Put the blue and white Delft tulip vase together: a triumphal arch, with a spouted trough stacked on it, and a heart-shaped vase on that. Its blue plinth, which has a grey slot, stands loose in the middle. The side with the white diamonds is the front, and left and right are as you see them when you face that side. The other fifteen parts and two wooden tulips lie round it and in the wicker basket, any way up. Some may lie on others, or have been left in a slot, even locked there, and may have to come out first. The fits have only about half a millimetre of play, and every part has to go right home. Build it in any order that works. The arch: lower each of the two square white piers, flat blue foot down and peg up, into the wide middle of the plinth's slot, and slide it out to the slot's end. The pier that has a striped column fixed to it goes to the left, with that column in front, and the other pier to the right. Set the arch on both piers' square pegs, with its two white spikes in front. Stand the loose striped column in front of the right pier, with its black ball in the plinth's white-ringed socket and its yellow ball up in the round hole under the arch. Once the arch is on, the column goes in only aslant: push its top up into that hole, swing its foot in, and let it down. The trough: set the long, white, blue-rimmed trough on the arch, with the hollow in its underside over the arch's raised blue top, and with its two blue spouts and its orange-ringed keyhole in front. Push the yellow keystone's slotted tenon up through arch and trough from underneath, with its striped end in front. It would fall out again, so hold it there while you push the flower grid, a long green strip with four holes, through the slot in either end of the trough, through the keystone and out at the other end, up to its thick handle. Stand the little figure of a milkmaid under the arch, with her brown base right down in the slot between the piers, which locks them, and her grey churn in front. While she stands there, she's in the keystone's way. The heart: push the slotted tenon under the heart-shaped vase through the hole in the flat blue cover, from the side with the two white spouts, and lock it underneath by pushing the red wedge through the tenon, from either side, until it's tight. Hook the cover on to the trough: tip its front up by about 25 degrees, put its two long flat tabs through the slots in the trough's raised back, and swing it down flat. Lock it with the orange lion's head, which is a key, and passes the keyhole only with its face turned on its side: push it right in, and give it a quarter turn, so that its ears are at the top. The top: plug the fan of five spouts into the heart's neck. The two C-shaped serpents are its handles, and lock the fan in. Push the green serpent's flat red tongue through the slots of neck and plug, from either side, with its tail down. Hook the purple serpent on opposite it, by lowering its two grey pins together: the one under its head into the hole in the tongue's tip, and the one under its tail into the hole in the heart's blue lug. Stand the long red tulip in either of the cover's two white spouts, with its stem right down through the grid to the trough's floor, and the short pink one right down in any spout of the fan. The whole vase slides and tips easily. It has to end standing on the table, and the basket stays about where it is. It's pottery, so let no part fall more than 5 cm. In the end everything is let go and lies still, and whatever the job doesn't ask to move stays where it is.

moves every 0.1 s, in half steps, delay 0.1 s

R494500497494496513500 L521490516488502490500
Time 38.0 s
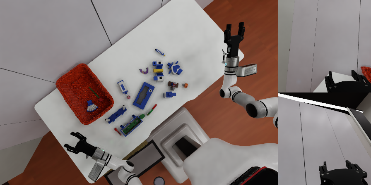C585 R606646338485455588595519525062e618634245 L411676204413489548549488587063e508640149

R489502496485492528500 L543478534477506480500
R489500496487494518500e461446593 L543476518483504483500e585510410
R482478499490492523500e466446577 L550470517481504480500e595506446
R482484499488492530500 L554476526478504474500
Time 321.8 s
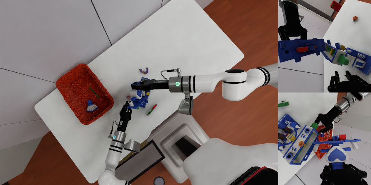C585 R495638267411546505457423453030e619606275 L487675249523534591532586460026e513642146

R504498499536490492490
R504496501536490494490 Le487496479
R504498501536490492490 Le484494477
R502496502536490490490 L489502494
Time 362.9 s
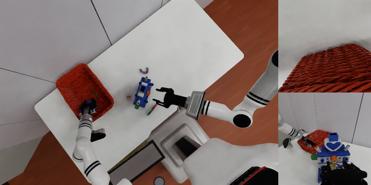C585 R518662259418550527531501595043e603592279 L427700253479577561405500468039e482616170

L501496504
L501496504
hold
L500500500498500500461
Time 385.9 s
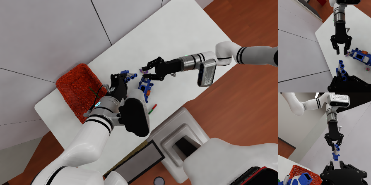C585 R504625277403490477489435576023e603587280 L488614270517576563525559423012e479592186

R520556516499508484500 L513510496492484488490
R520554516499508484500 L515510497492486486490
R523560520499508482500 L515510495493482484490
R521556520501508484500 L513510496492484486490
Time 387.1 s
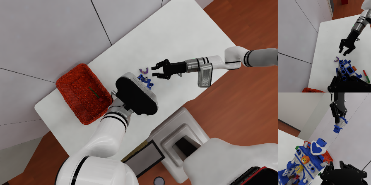C585 R513651284402514489482439577023e608589280 L495621266516582555573527438012e484595190

L519514493487474483490e502496502
L517510495489474484490
L518512493489472484490
L520518491489472484490
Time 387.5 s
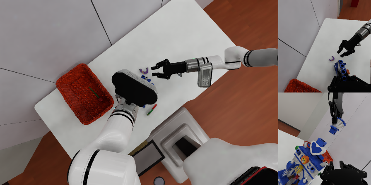C585 R513651284402514489482439577023e608589280 L499624264516585551588511454012e485595191

L519518493489472484490
L513520496494484491490e497506495
L508518499e490506488
L498514500
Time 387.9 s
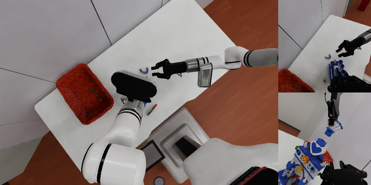C585 R513651284402514489482439577023e608589280 L502629263516587547595501468012e486597192

L498514500500498498490
L502516500
L502518500498498498490
L502516500e492502490
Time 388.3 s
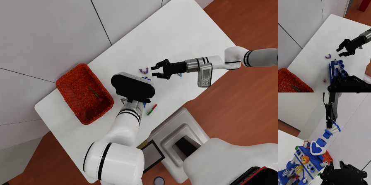C585 R513651284402514489482439577023e608589280 L502631263516586548595500468012e485599191

L500508500e490498490
hold
hold
hold
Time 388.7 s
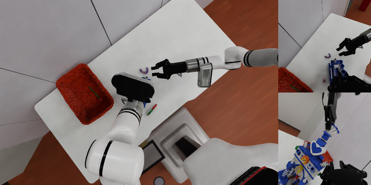C585 R513651284402514489482439577023e608589280 L502633263516587547595499469012e484599190

hold
L504502501502500502490
L508504501501500506490
L506506499
L504502501
hold
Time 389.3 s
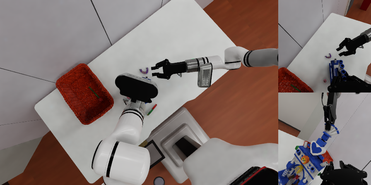C585 R513651284402514489482439577023e608589280 L503633263514587548595502469012e485599190

hold
L502502500498502500490
L502502498
L502504498
L502508500
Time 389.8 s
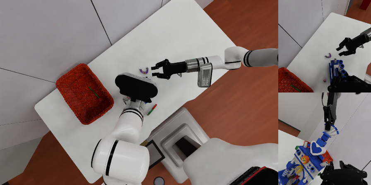C585 R513651284402514489482439577023e608589280 L503633263514587547595501469012e485599190

L502512500
L500512500e492500490
L500508500e491498492
hold
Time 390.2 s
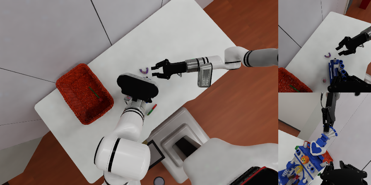C585 R513651284402514489482439577023e608589280 L503636263515587546595501468012e484600189

hold
hold
L500504500
L500510500
L500514500
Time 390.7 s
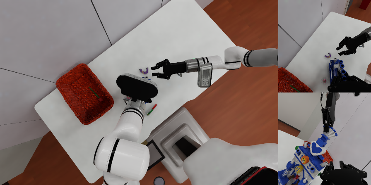C585 R513651284402514489482439577023e608589280 L503636263515587547595501468012e484600188

L502516498
L502516498
L502516500
L502512500
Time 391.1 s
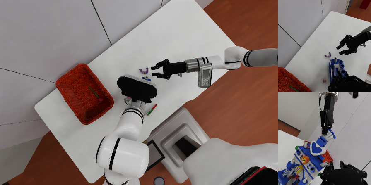C585 R513651284402514489482439577023e608589280 L503639263514587547595501469012e484602188

L502506500
hold
hold
L500502500500500500518
L500502500500500500518
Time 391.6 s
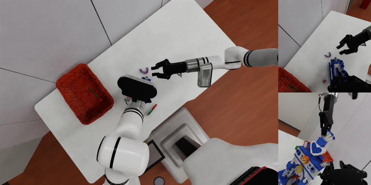C585 R513651284402514489482439577023e608589280 L503639263514587547595501469013e484603187

L500502498500500500514
hold
hold
hold
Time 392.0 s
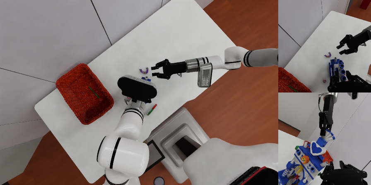C585 R513651284402514489482439577023e608589280 L503640263515587547595501469028e484603187

hold
L499488494
L496476487
L491456480
L491442472
L493460482
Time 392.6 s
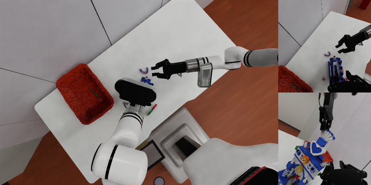C585 R513651284402514489482439577023e608589280 L503634259515587547595500469028e483601187

L496486497
hold
hold
L508498477489510506500
L518498457479520515500
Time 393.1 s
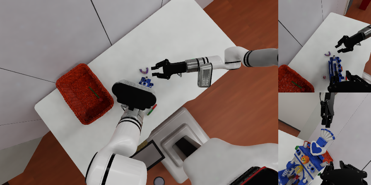C585 R513651284402514489482439577023e608589280 L502631257515588545595501467028e482597187

L523496451479522516500
L523498451479524515500e498452512
L518522455479522513500e494468501
L513540462482518511500
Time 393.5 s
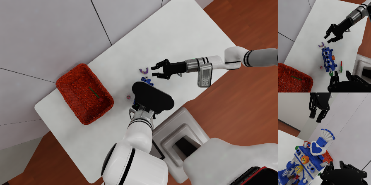C585 R513651284402514489482439577023e608589280 L507633247511595528588504452028e483591190

L511538472486514508500
L512546478489512504500
L510560479491510503500e490514486
L512568480491508503500e489516482
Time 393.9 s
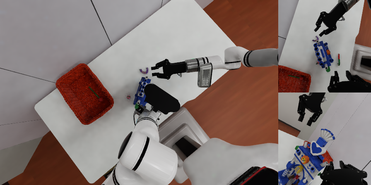C585 R513651284402514489482439577023e608589280 L509642241508598518582504443028e483592190

L505566485493506503500
L504570489496504501500
L506570489496504499500
L506570489496504499500
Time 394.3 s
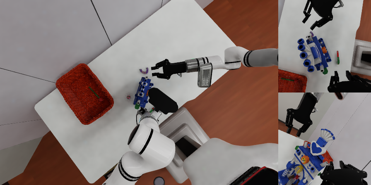C585 R513651284402514489482439577023e608589280 L510656238506599513579503439028e482598187

L508572491496504501500
L508572491494504501500
L508570491494502499500
L506570491496502499500
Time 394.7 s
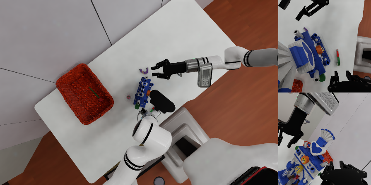C585 R513651284402514489482439577023e608589280 L511671236505599509577502436028e484605185

L506566489496504499500
L505542493
L505534495
L503536496498502502500
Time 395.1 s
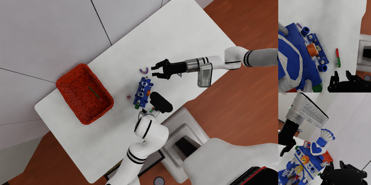C585 R513651284402514489482439577023e608589280 L511682235505600507576501435028e485611183

L503534494
L505526497
L503522496
L501518496
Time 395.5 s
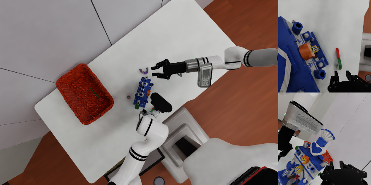C585 R513651284402514489482439577023e608589280 L512688234505600506575501434028e487613182

L500516498498500500500e512516500
L502516498e512514500
L505516495
L503514496498502500500
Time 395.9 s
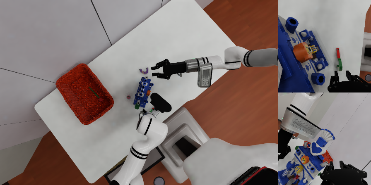C585 R513651284402514489482439577023e608589280 L512691234505600505575500434028e488616182

L500510498
hold
hold
hold
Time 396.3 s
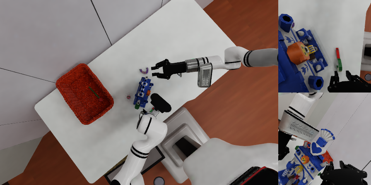C585 R513651284402514489482439577023e608589280 L512693233505600505575499433028e489616182

hold
L502514502
L502526502
L502526500
L502522500500496500500
L502514500
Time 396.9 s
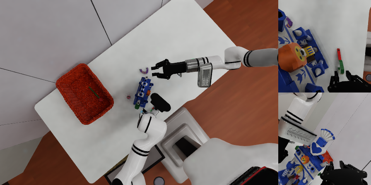C585 R513651284402514489482439577023e608589280 L512697234504600505575500434028e490618181

L502512498
L502514500
L502516500
L502516500
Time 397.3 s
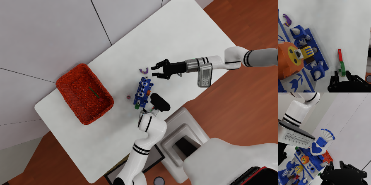C585 R513651284402514489482439577023e608589280 L512700234504600505575500434028e491619181

L500512498
L500506498
hold
hold
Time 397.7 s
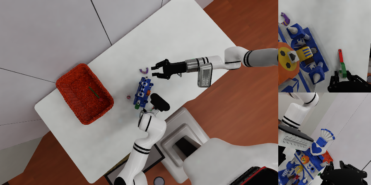C585 R513651284402514489482439577023e608589280 L512702234504600505575500434028e491620181

hold
L500500500500500498493
L500500500500500498493
L500500500500500500486
L498500500500500500486
L500500500500500500489
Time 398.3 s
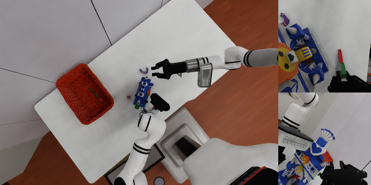C585 R513651284402514489482439577023e608589280 L513702234505600505575500434015e491620181

L500500500500500500492
L498500500500500500493
L498500500500500500495
L500500500500498500495
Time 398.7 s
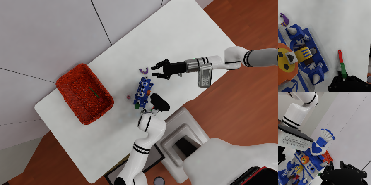C585 R513651284402514489482439577023e608589280 L513702234505600505575500434010e491620181

L500482500
L498466500
L498446502
L498434502
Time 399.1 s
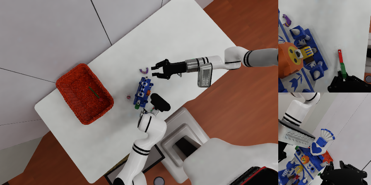C585 R513651284402514489482439577023e608589280 L513697234505600505576499435010e490618181

L497456504
L496486501
L498498500
hold
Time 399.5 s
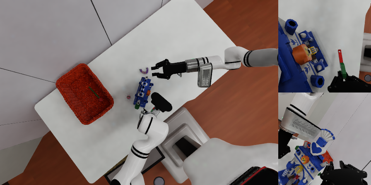C585 R513651284402514489482439577023e608589280 L513691234505600505575500434010e488615182

hold
L494454501502496498491
L487412502507494497491
L481394507511494498491
L481396505510492500491
L479396506510490500491e481464503
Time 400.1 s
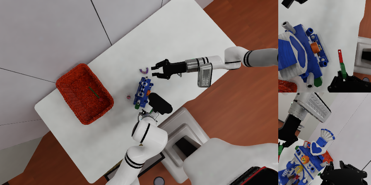C585 R513651284402514489482439577023e608589280 L511674234507599510579500439010e484610182

L479396506513490498491e479460502
L473410505517486495491
L462422507522482492491
L456454506522476490491
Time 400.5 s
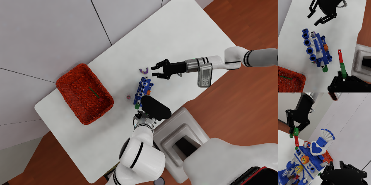C585 R513651284402514489482439577023e608589280 L507654237510597522585504447010e480603180

L457480504523476488491
L476496500512486492491e480506452
L478502500509488494491e486506455
L475498506516486493491
